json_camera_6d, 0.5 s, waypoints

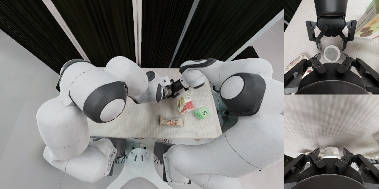R 198 -20 908, -69 43 58, 26 90 -36, 85. L 169 -21 885, 40 24 89, 25 90 -36, 80. Camera 849, 1 -37 -93
{"right": {"position": [0.198, -0.020, 0.908], "rotation": [0.678, 0.099, 0.728, 0.258, 0.895, -0.363], "gripper": 0.085}, "left": {"position": [0.169, -0.021, 0.885], "rotation": [0.882, -0.367, -0.296, 0.253, 0.898, -0.359], "gripper": 0.080}}

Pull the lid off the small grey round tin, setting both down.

{"right": {"position": [0.200, -0.021, 0.906], "rotation": [0.678, 0.100, 0.728, 0.256, 0.897, -0.361], "gripper": 0.081}, "left": {"position": [0.169, -0.021, 0.885], "rotation": [0.883, -0.366, -0.296, 0.251, 0.898, -0.360], "gripper": 0.076}}
